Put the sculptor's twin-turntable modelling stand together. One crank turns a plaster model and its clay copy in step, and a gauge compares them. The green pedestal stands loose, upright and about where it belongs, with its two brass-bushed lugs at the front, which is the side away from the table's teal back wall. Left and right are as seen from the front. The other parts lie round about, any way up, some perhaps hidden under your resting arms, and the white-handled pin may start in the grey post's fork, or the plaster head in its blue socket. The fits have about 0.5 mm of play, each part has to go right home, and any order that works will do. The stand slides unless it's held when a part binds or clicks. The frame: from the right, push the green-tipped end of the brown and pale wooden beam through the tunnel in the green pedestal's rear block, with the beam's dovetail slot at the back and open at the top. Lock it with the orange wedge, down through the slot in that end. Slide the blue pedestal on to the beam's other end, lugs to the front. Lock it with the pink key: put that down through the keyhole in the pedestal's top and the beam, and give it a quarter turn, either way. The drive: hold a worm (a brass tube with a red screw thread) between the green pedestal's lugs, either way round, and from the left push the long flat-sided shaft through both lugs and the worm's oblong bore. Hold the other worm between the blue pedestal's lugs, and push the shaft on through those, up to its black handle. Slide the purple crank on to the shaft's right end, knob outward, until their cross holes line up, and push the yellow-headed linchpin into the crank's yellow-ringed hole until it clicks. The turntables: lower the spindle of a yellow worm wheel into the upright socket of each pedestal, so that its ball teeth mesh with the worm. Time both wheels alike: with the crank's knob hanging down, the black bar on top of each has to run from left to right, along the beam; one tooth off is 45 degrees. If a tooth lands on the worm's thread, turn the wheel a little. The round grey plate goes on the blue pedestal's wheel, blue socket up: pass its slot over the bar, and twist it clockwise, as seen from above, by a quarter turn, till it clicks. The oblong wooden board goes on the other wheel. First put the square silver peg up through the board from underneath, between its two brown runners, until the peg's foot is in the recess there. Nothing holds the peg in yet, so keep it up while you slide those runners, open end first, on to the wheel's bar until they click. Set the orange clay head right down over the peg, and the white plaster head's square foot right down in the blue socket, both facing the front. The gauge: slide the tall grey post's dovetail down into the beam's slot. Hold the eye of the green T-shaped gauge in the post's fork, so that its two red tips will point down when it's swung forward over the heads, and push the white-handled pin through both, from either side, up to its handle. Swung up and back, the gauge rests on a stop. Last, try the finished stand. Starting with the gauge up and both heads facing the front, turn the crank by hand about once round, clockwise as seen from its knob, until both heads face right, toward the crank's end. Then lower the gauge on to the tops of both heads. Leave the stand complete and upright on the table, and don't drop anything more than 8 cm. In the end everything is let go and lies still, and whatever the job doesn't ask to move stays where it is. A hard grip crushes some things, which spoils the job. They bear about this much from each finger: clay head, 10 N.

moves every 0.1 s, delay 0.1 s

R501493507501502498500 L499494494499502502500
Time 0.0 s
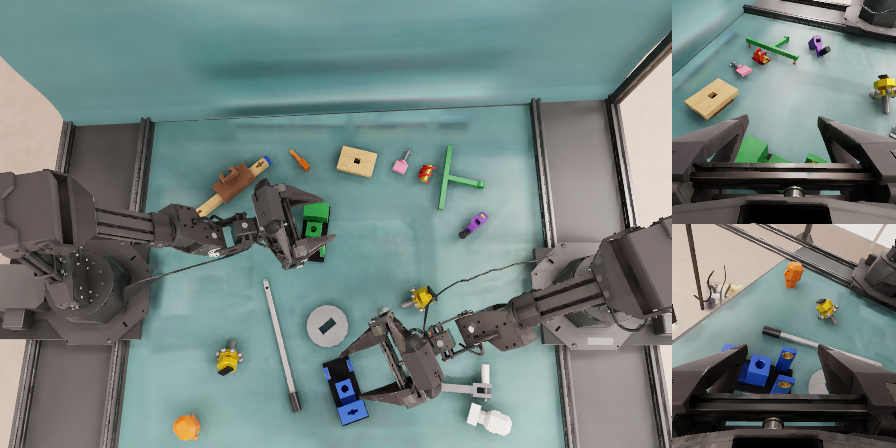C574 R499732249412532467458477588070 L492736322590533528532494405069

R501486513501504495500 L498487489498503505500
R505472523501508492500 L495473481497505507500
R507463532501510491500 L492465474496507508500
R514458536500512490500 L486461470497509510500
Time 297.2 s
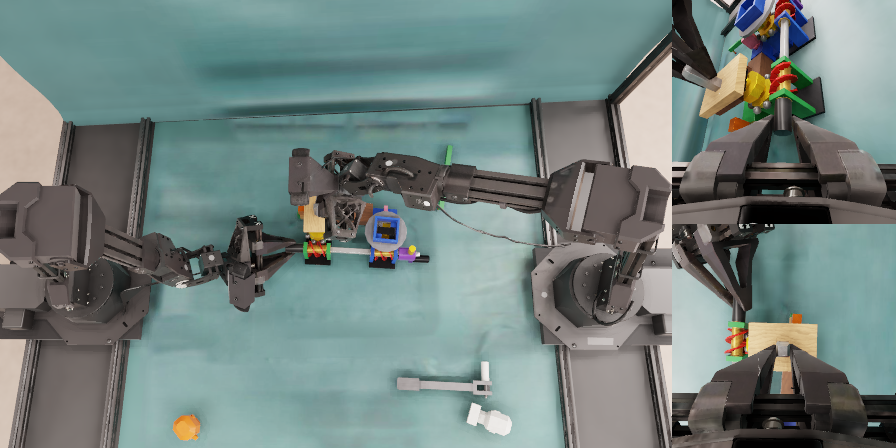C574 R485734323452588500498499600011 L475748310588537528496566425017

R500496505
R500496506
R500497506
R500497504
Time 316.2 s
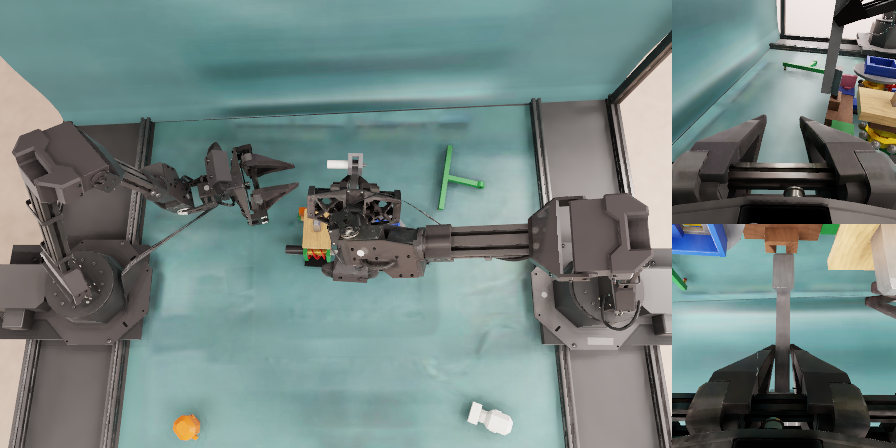C574 R502722334504568574400500505013 L475738345596509526526498403033

R501502500
R501502500
hold
hold
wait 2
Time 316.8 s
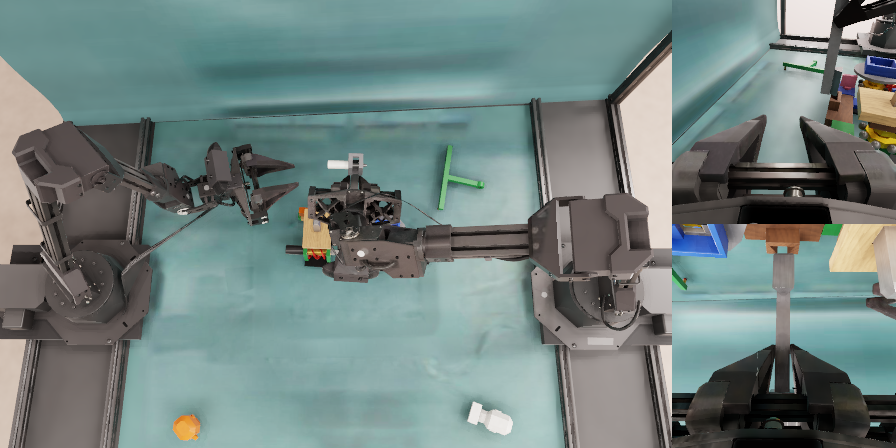C574 R502722334504567574400500505013 L475738345596509526526498403033

hold
R501501499499501500490
R501503499
R501503499
R501503499
R501503499
R501502499
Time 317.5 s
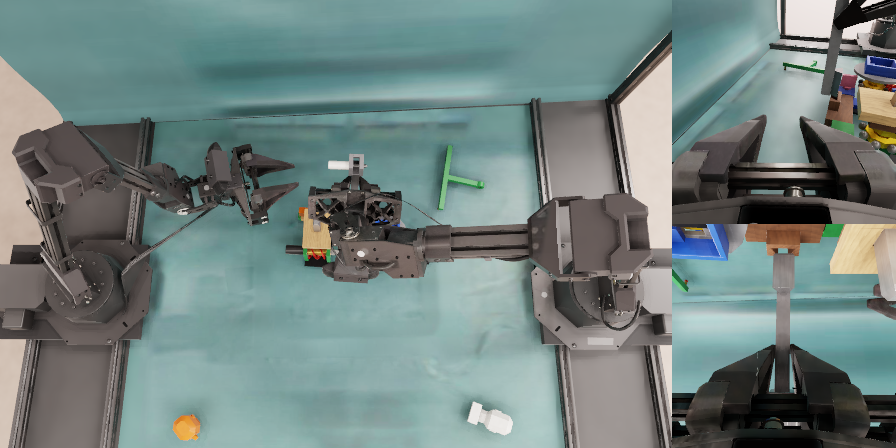C574 R503723334505568573400500506013 L475738345596509526526498403033

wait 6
R500500500
R500501500500501500490
R500502500
R500502501
R499502500
R499503500
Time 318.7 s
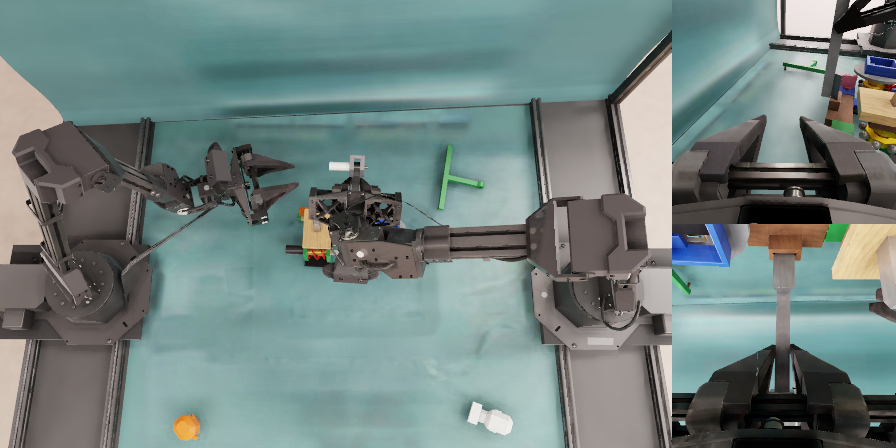C574 R503724334506568573400501507013 L475738345596509526526498403033

R499504500
R500506500
R499504500
R499502500
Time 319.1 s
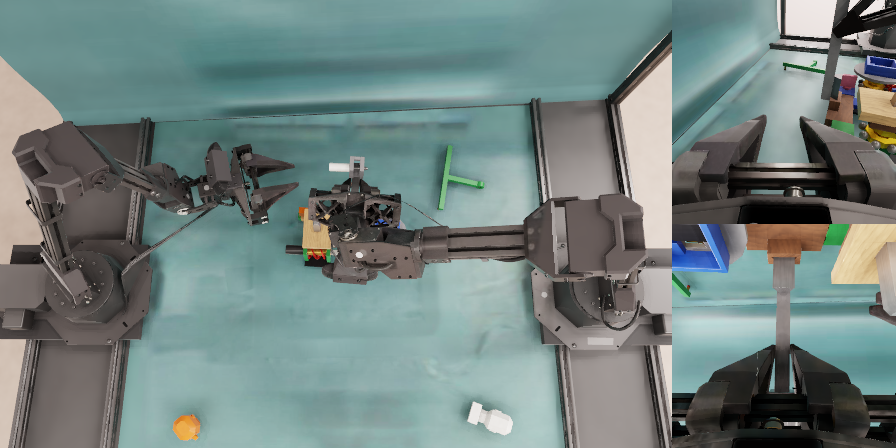C574 R503725334506568573400501507013 L475738345596509526526498403033

hold
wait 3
R500505500
R500511500
R500513500500501499490
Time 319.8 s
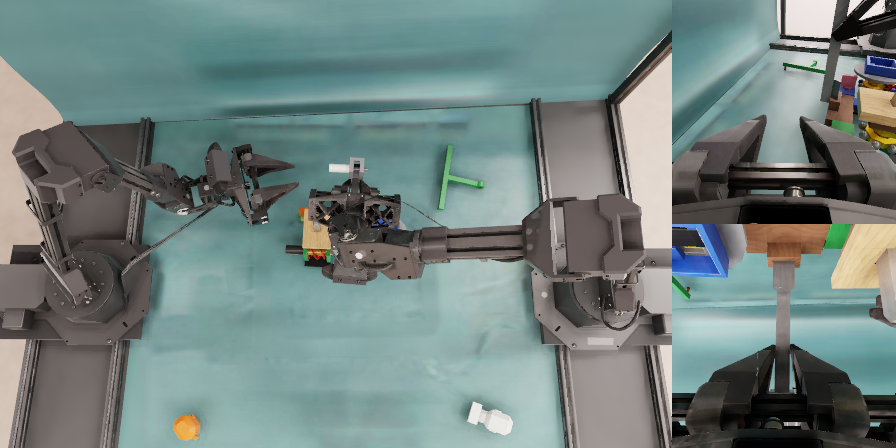C574 R503726334506568573400500507013 L475738345596509526526498403033

R500513500
R499509500
R499507500
R500507500
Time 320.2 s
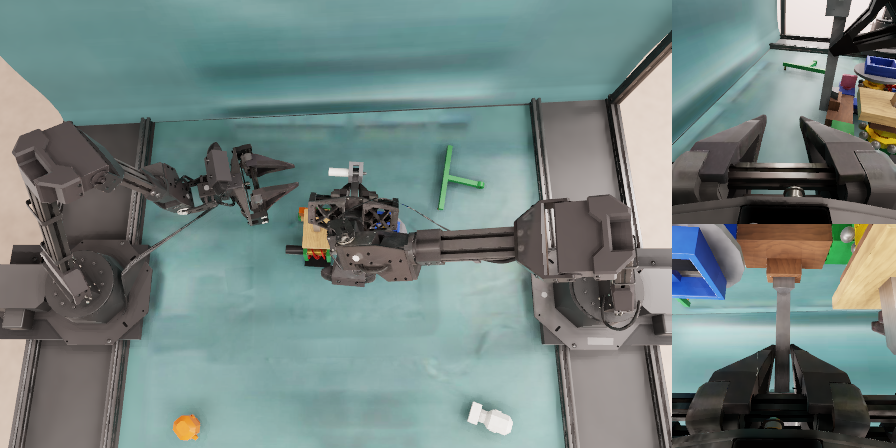C574 R502730334507568573400501508013 L475738345596509526526498403033

R500508500
R500508500
R501508499
R501505499
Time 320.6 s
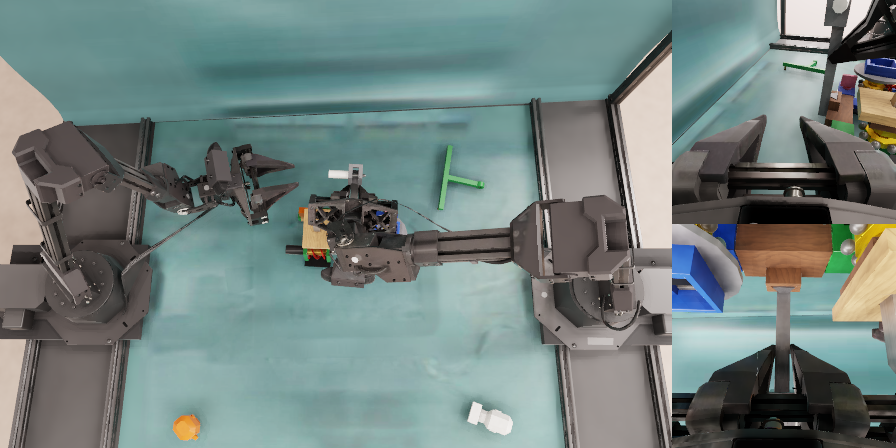C574 R502733334507568573400501508013 L475738345596509526526498403033

R501504499
R501504499
R501504499
R501504499
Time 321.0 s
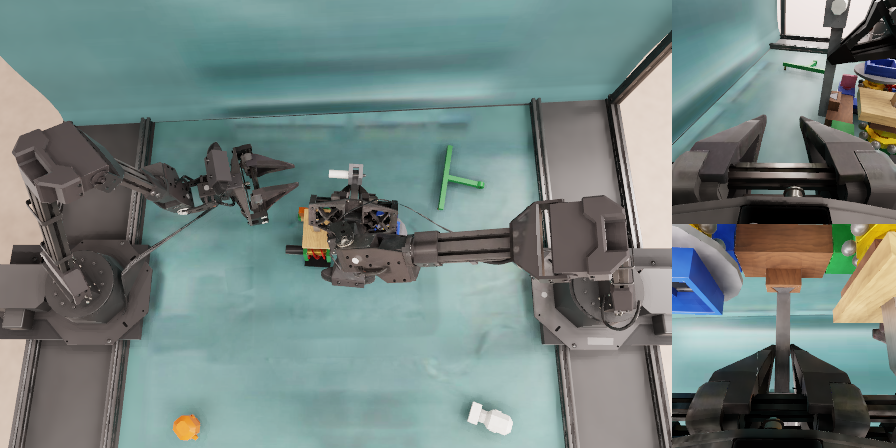C574 R502733334507567574400501508013 L475738345596509526526498403033

R501503499
R501503499
R501503499
R501503499
R501503499
R501503499
R500503499
R500503499
R500503499
R500502499
R500500500
R500501500500500500518
R500501500500500500518
R500499500500500500514
R500495501
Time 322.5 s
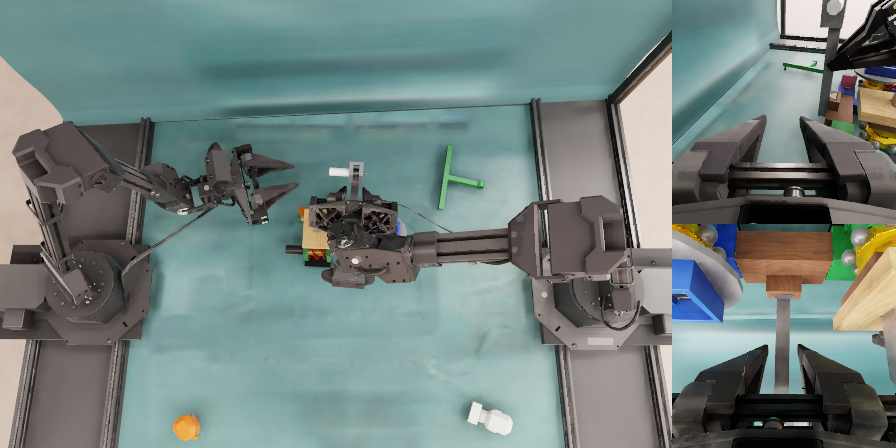C574 R502735334507568573400501508029 L475738345596509526526498403033

R499494501
R499494501
R499495501
R498495501
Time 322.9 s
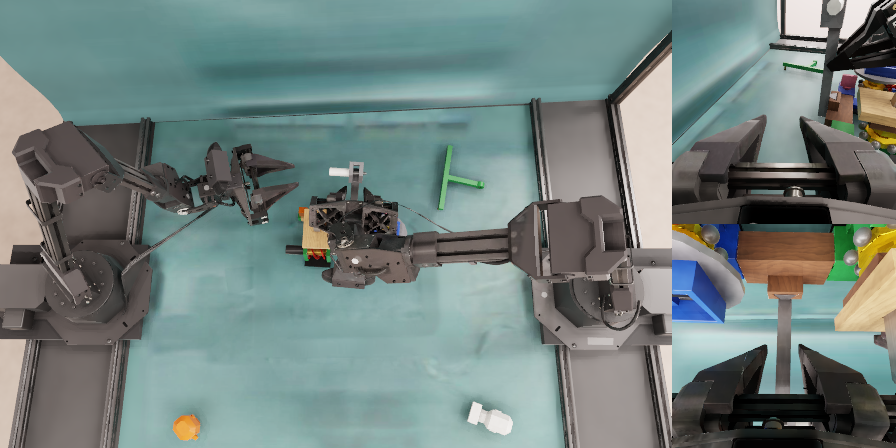C574 R503735334507568573400502508030 L475738345596509526526498403033

R498496501
R499491494
R498486488
R497480478500500503500
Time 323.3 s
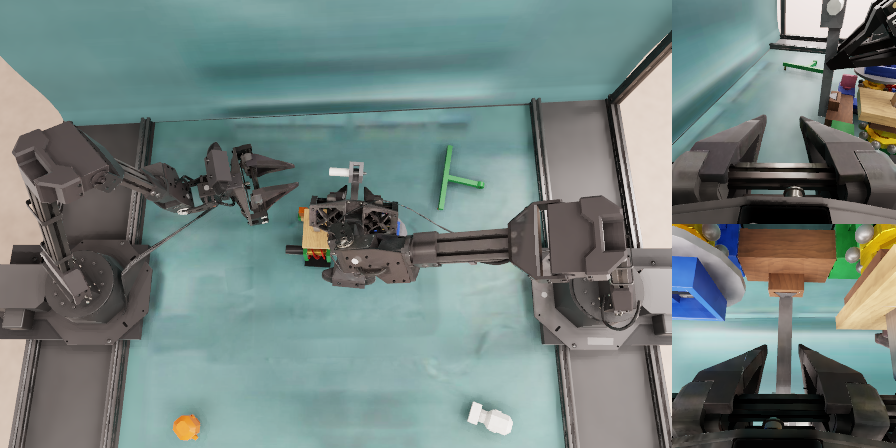C574 R503734333508568573400502509030 L475738345596509526526498403033

R495477471500500505500
R497479456501504514529
R499481444501507523529
R505483433500509529517
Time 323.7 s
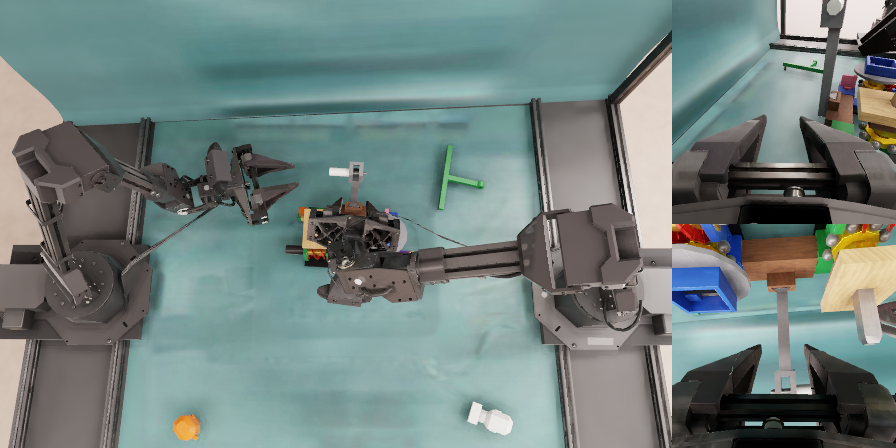C574 R502728323504567574401491513049 L475738345596509526526498403033

R510486429499509531500
R517487429497510532500
R521488431496510532500
R526488433493510533500
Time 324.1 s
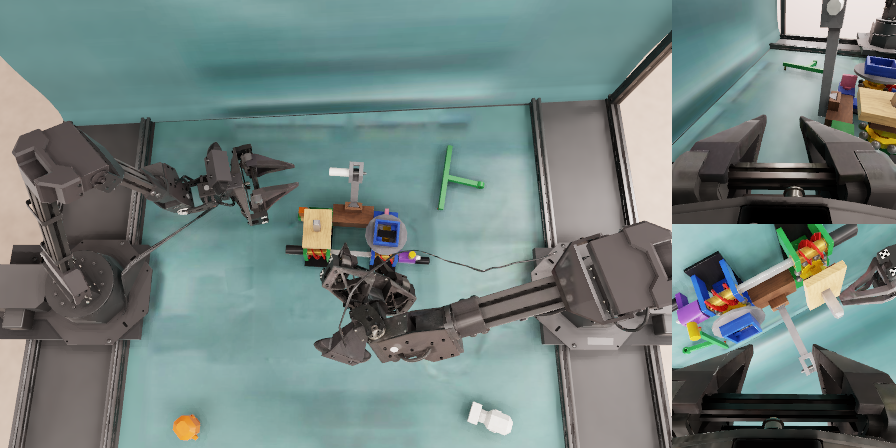C574 R505723298487567573416454527058 L475738345596509526526498403033

R530489436491511534500
R535490438488511535500
R539491441486511535500
R543494444483511535500
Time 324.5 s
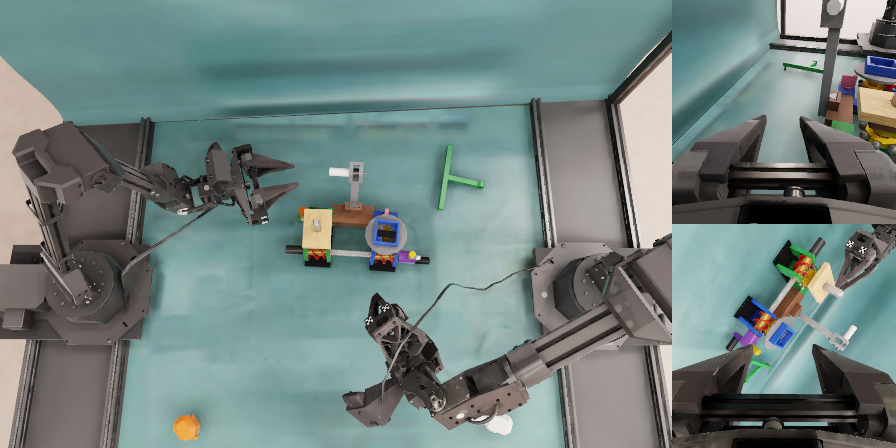C574 R517718271466566567454426549058 L475738345596509526526498403033

R546496446480511535500
R548502451478511533500
R549506454476510531500
R549513458474510528500
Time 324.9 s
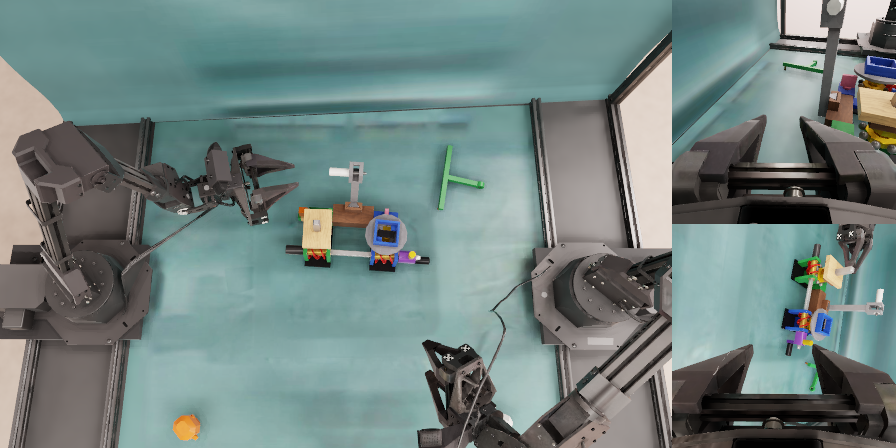C574 R531717255449565557492431571058 L475738345596509526526498403033

R549518460473509525500
R549528464474508521500
R548535465475507519500
R546545470479505515500
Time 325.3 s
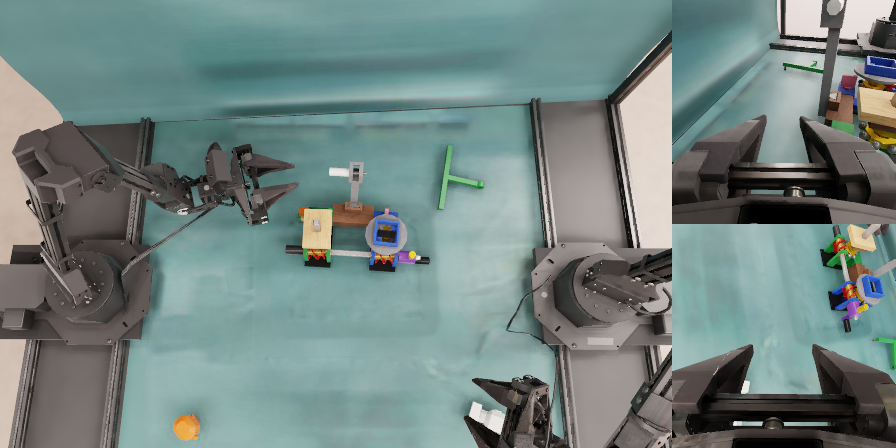C574 R548723239435564541521463590058 L475738345596509526526498403033

R544552473483504511500
R540551481487503509500
R536547488489503507500
R529538496492502505500
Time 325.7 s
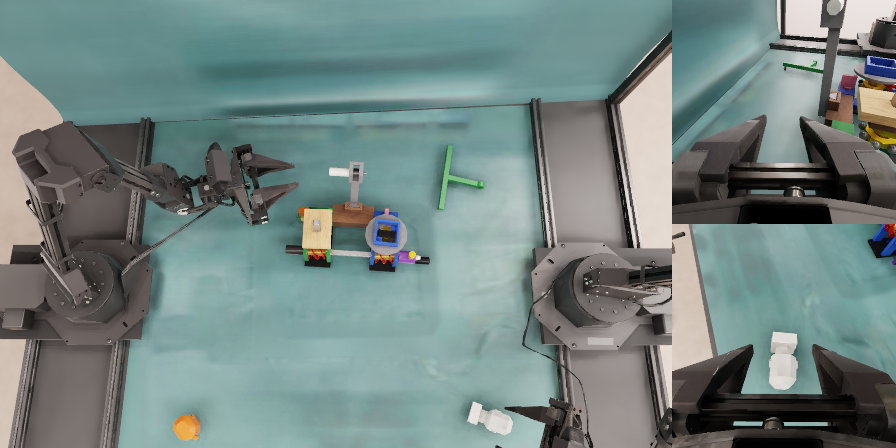C574 R564738228428563530532492594058 L475738345596509526526498403033

R523531499494501504500
R513520503498501502500
R506512505
R501507507
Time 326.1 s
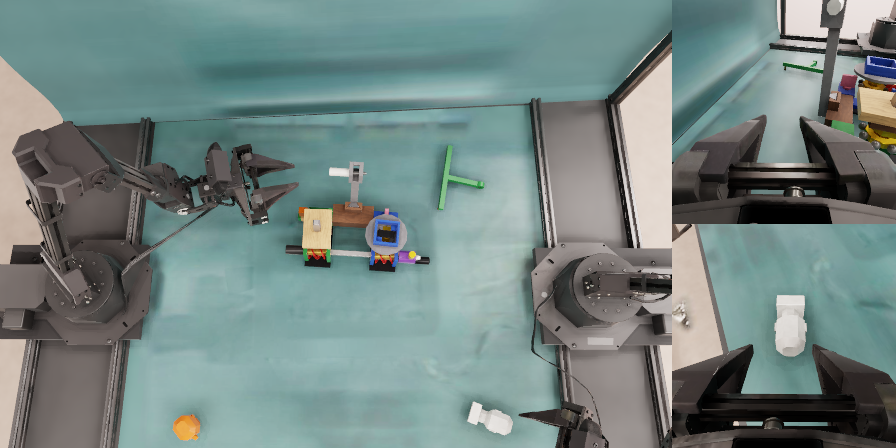C574 R571747226427563525534503594058 L475738345596509526526498403033

R500506507503500501500
R500506507503500501500
R501506506503500500500
R501504505503500500500
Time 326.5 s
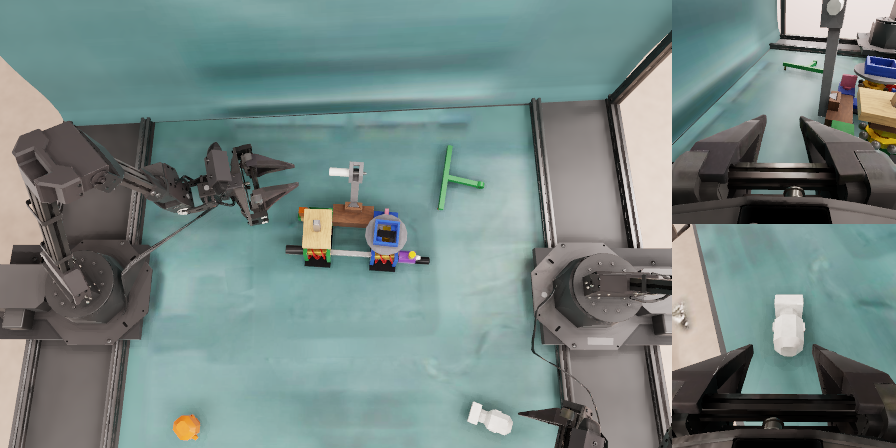C574 R571747227426563525534502594058 L475738345596509526526498403033

R501502503
R501501502
hold
hold
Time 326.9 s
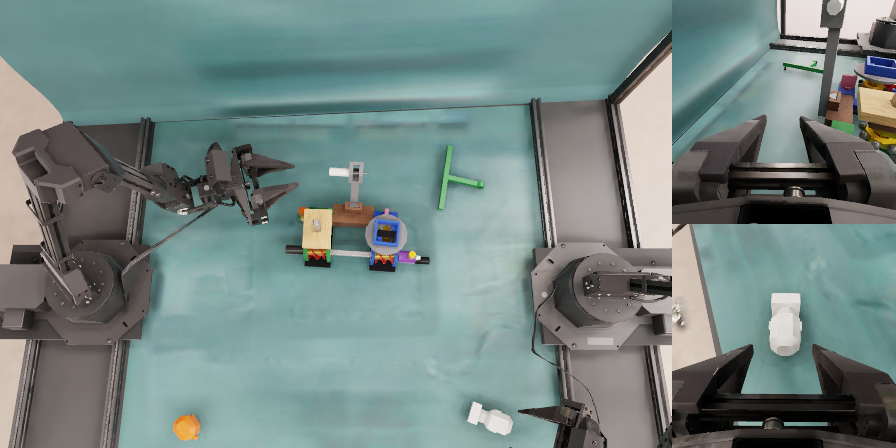C574 R571748227426562526534501594058 L475738345596509526526498403033

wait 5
R494507502
R489514504500501499500
R487518506
R485518507
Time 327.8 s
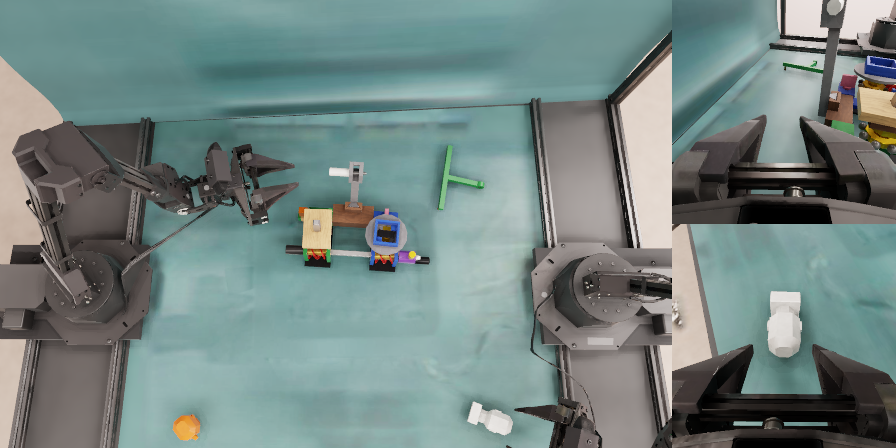C574 R569752228427563527534500594058 L475738345596509526526498403033

R490511504499501499485
R495505502499501499485
R498502501500501500491
R498501501
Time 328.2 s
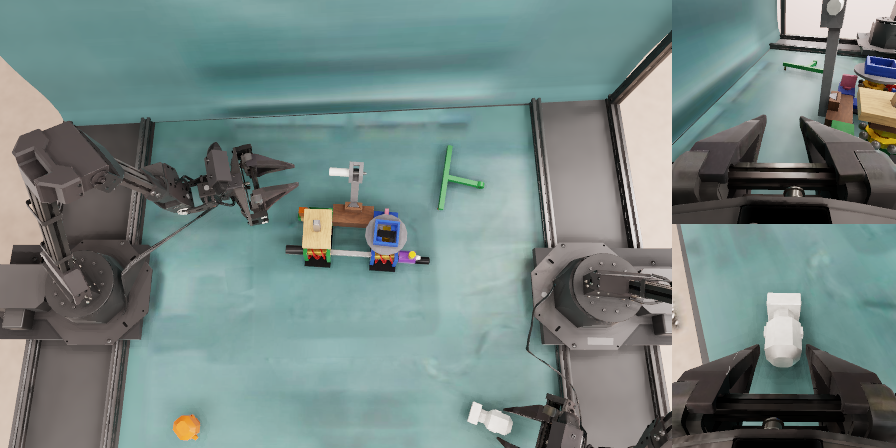C574 R567754229427563527535500594045 L475738345596509526526498403033

R498501501
R498500500
hold
hold
hold
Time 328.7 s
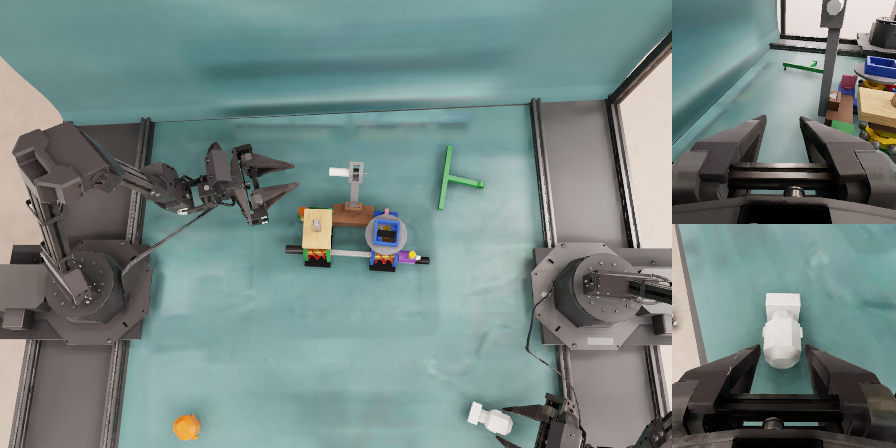C574 R567755230428563528535499594044 L475738345596509526526498403033

R500500499499500500469
R500500499499500500469
R500500500500500500480
R500500500500500500480
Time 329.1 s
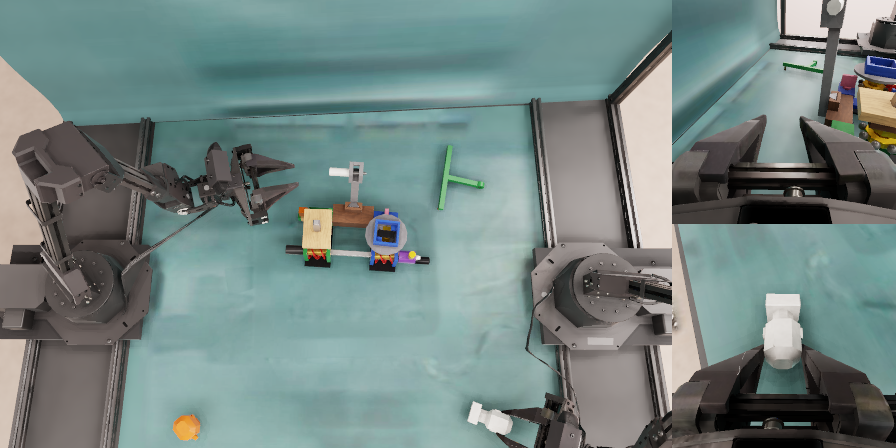C574 R567755230427563528536500593033 L475738345596509526526498403033

R500500499500500500480
R500489499
R500477499
R500470499
R500470498
R500481498
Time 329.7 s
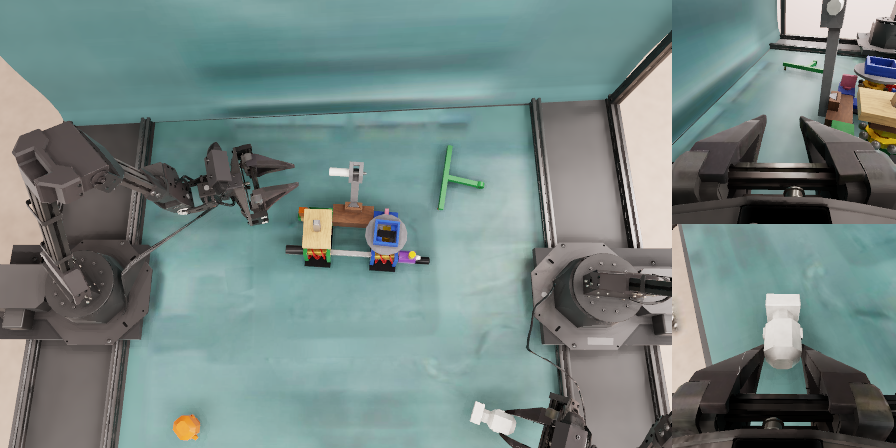C574 R567747230427563528535499594033 L475738345596509526526498403033

R500489498
R500494498
R500496498
R500496498
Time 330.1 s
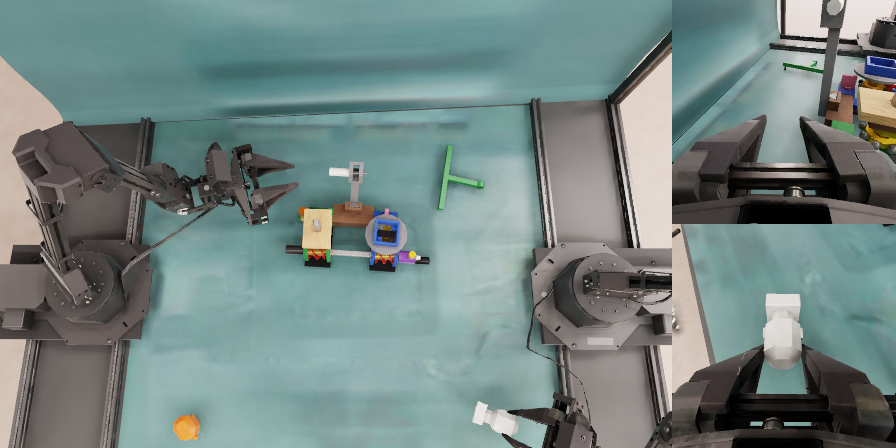C574 R567746230427563528536499593033 L475738345596509526526498403033

R500496497
R500497498
R500498499
hold
hold
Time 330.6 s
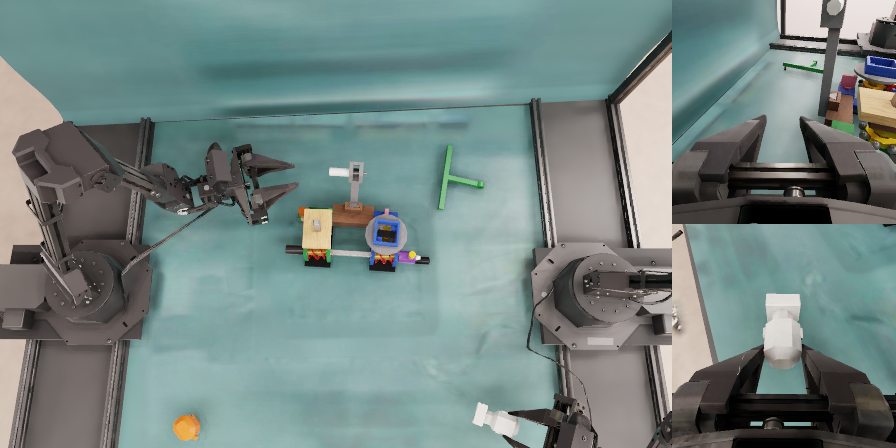C574 R567745230427563528536500593033 L475738345596509526526498403033

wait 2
R492492507501507497490
R484484514502514495490
R475475525501524491490
R472471532501529487490
R473476535499532484490
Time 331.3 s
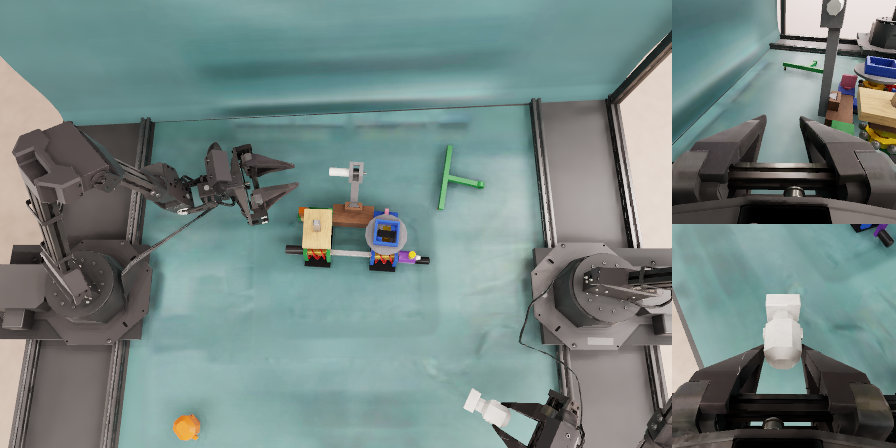C574 R561739236439567542552494585033 L475738345596509526526498403033

R475483535497532482490
R477489532493531482490
R477491530491530482490
R477493529487529483490
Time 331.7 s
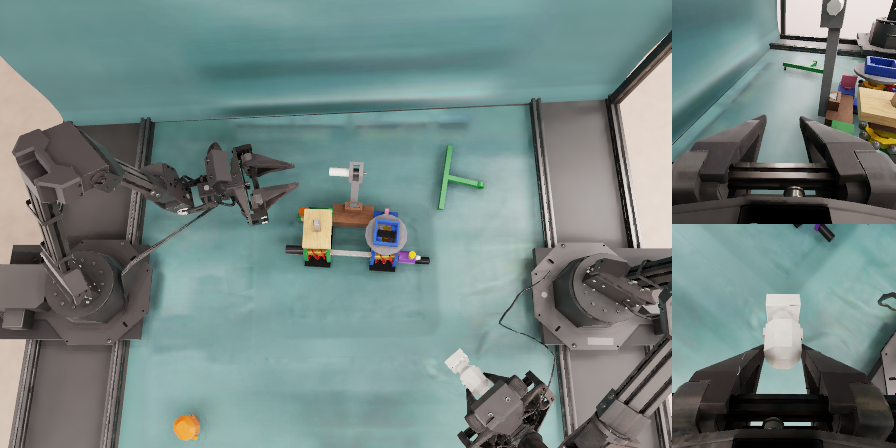C574 R552733249475579556577481561033 L475738345596509526526498403033

R477495528486528484490
R476495528484527486490
R475494527482526487490
R473492529480524489490
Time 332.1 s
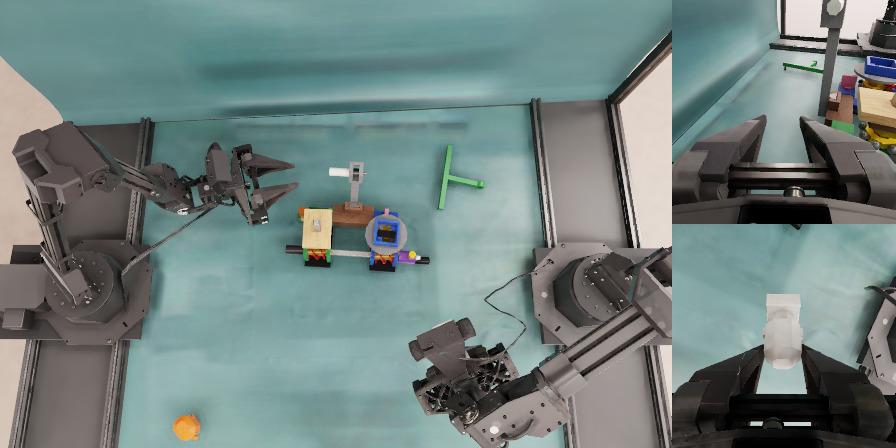C574 R543729261512590541590473534033 L475738345596509526526498403033

R471490530478523491490
R470488533477522495490
R470486535477522497490
R469484539476520501490
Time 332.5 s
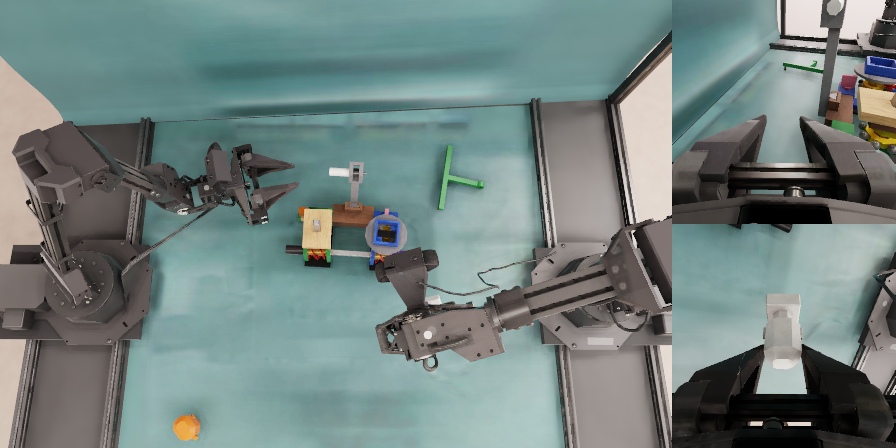C574 R534725273526596514594472519033 L475738345596509526526498403033

R469483542476519503490
R471484548476518507490
R472485552476517510490
R475492552479515513490
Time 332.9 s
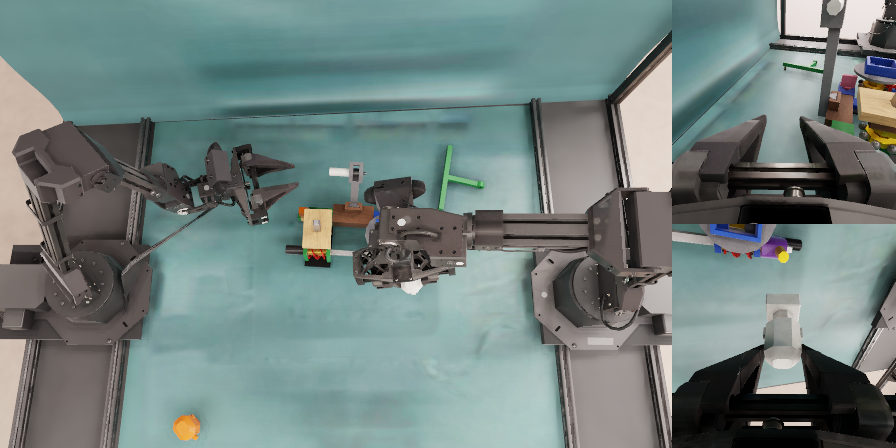C574 R525719289521596482598479505033 L475738345596509526526498403033

R478498550482514514490
R482502540487511513490
R485503533490510512490
R488504520494506509490
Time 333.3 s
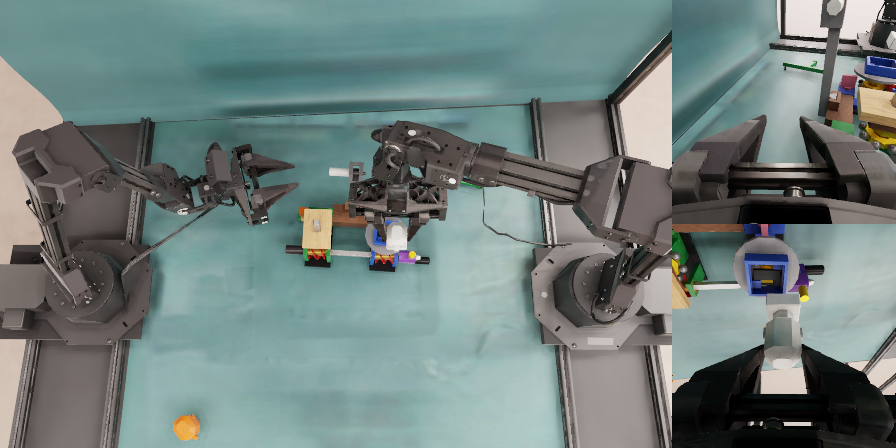C574 R520719309501592460599495491033 L475738345596509526526498403033

R491506512496504506490
R493510504498502503490
R495514500
R497511498
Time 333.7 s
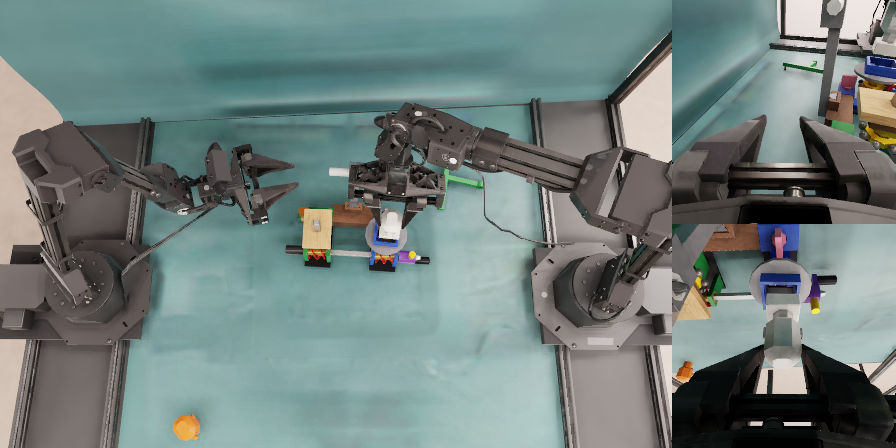C574 R518720312496591459599499489033 L475738345596509526526498403033

R498507498
R498504498
R498503498
R498503498
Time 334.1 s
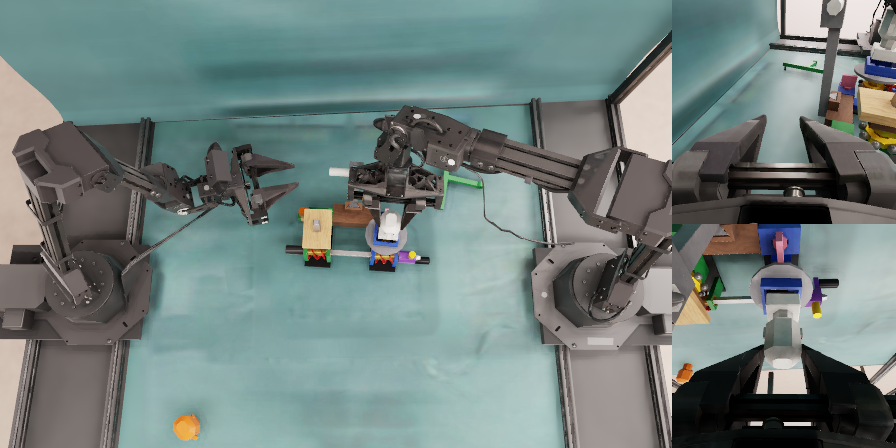C574 R518722312496591459599499489033 L475738345596509526526498403033

R498502498
R498501499
hold
hold
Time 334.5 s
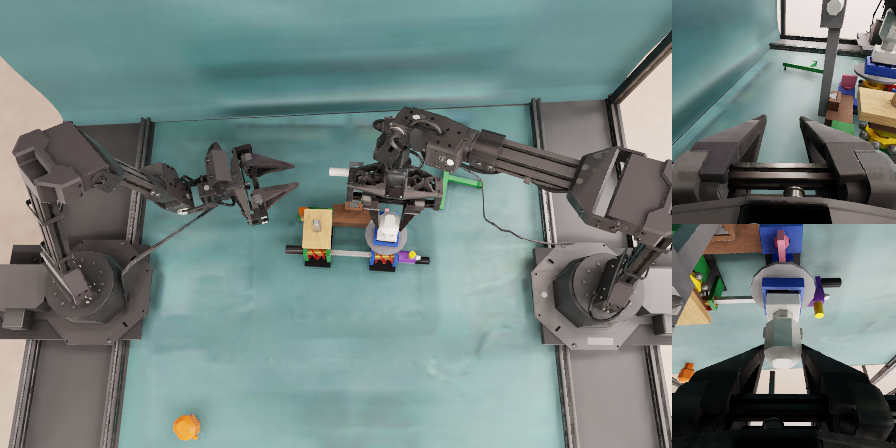C574 R518723312495591458599499488033 L475738345596509526526498403033

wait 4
R500501500
R500502500
R500503500
R501504500
R501504500
R501504500
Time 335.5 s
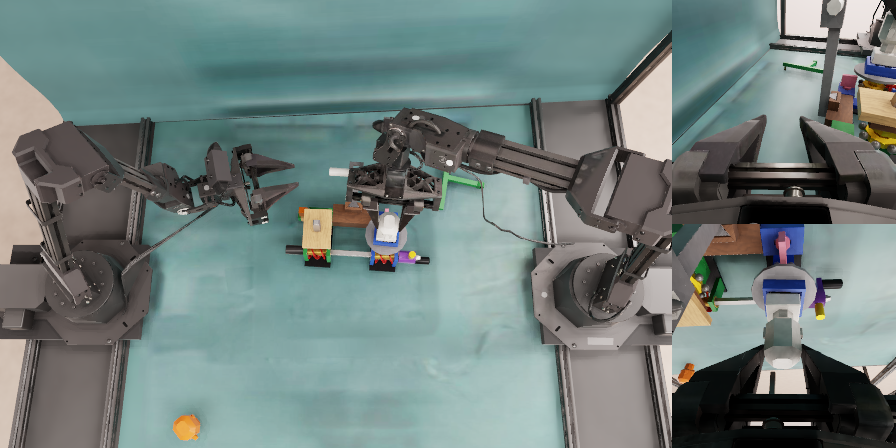C574 R517723312495591458599500488033 L475738345596509526526498403033

R501506500
R501507499
R501508499
R501507500
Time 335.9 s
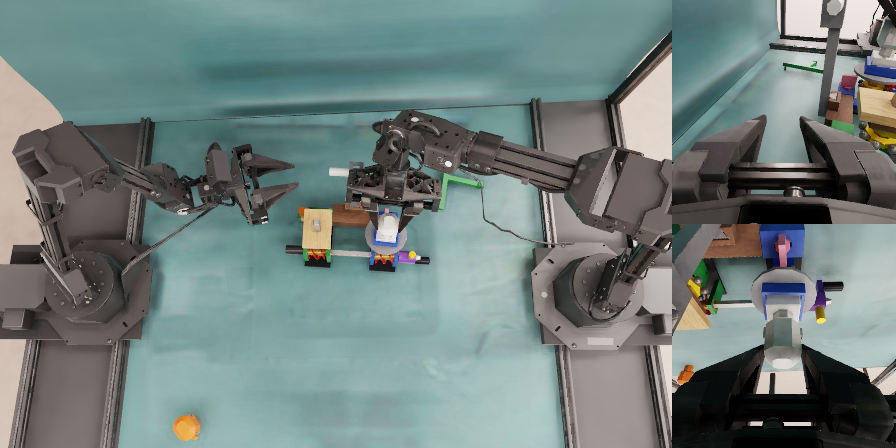C574 R517725312495591458599500488033 L475738345596509526526498403033

R501505500
R501503500
R501502499
R501502500
R501502500
R501502500
R501502500
R501502500
R501502500
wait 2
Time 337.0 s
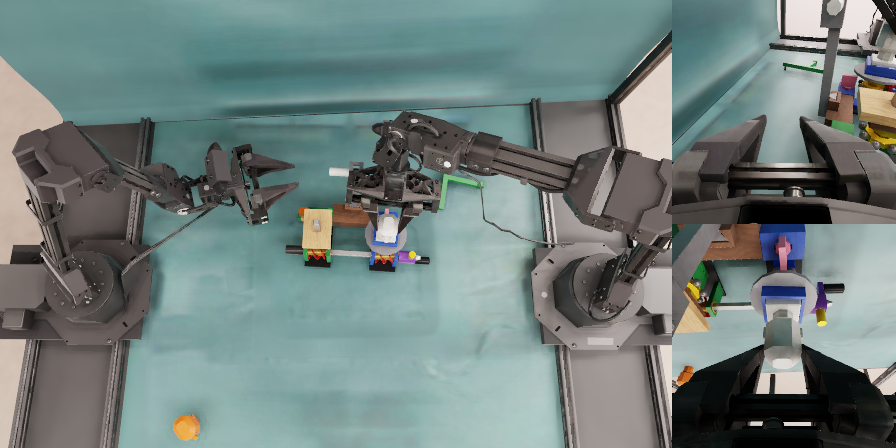C574 R517726312495590457599500488033 L475738345596509526526498403033

hold
hold
R501501500500500500518 L503494504505496504525
R501501500500500500518 L505486508511491507525
R500501500500500500514 L506474507516486511514
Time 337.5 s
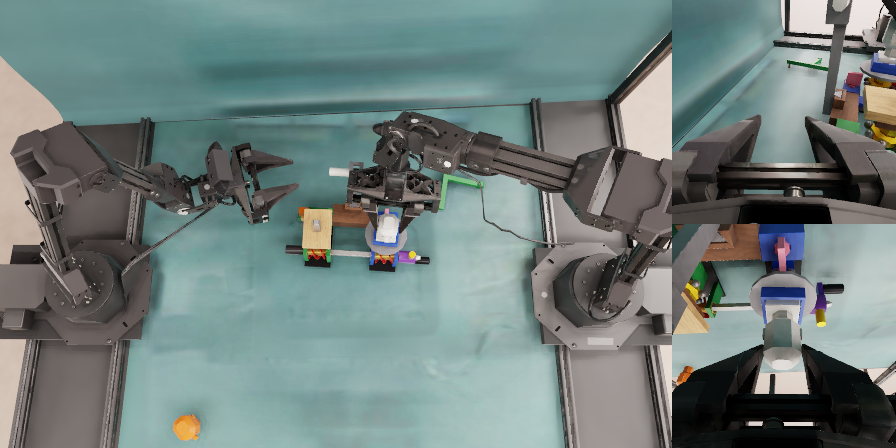C574 R518727312495590457599499488042 L475738346595511530530502404050

L505467503517483513500
R499490502 L501467494511484514500
R499482504 L496470486505486515500
R498474509 L494476471498492514500
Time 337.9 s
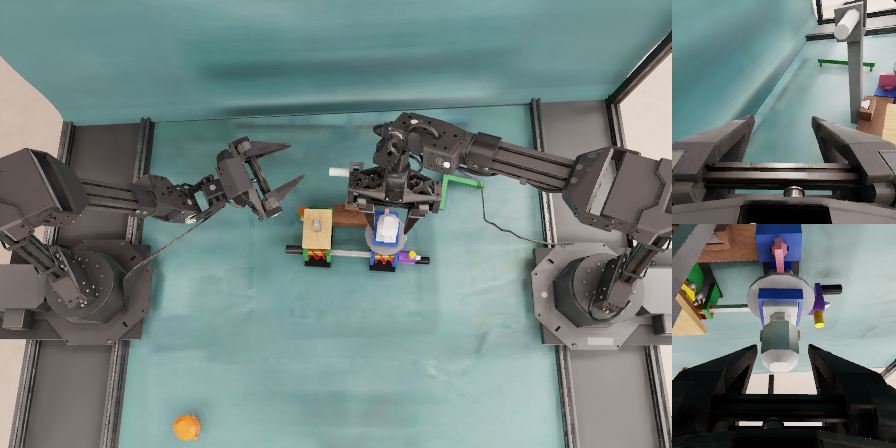C574 R518727312496590457599499488050 L476728348585519549543527414057

R498468512502500502500 L494480460492496513500
R507479529514498503500 L500488443487505512500
R515491542525494503500 L506494431483512510500
R524498556535490502478 L511497425482518508500
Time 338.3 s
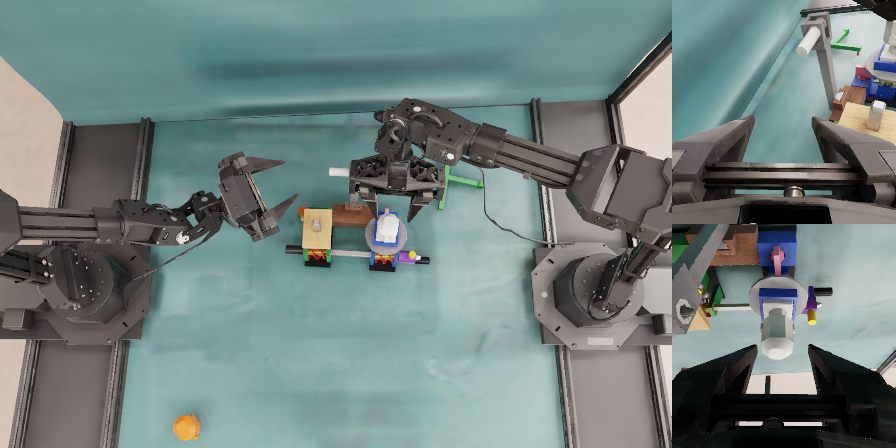C574 R520721318498593465600499491050 L475722333579537548540529413057

R531503564540488500478 L514496423483521507500
R538512559541495492487 L515494423484523506500
R544520552540503485500 L516492423485523505500
R545527539540510482500 L512492423487524506500
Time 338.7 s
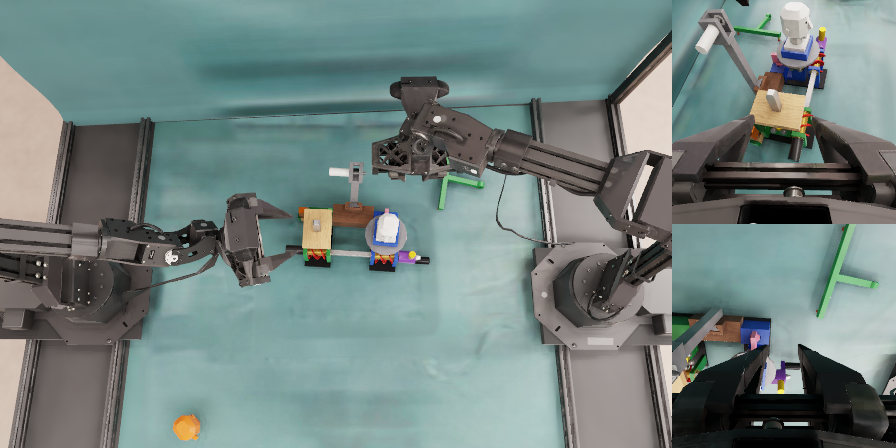C574 R532726338507599509600494498029 L477723307583553520515513402057

R543529529540512483500 L510492422487525506500
R535527520541510489500 L505492422488525507500
R531526516541508493500 L501493421489526508500
R520522511539502499500 L496497421491526510500
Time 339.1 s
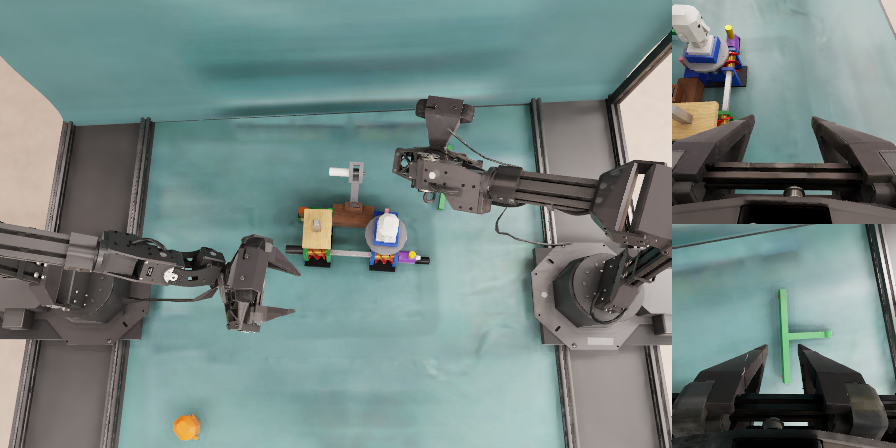C574 R547737347529582549595483473029 L478722281578561487486497401057

R513518508538497504500 L492500422491526512500
R504515503531491508500 L485504424493526515500
R499513499525488509500 L480505426494527517500
R496510497517488508500 L473511429498527521500
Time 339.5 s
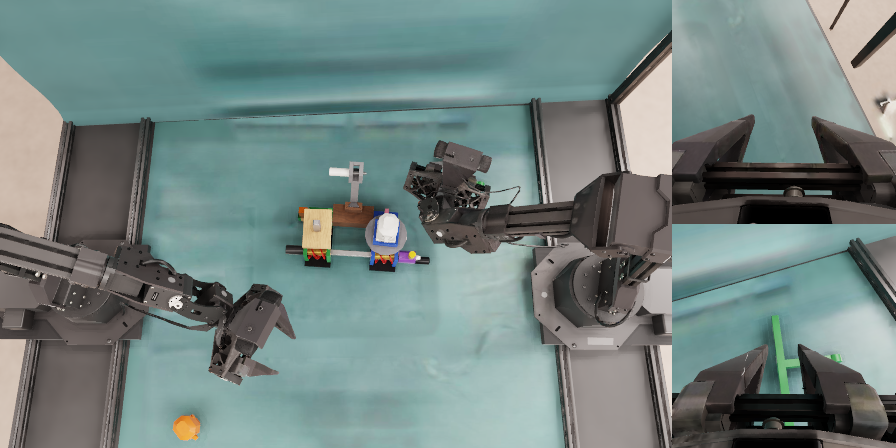C574 R552744349522554581595506470029 L472724252555571456456481412057

R495508495512488507500 L468515433501526523500
R496504497507492504500 L460520440507526526500
R498502498503496501500 L455524445511526528500
L449527457520525531500
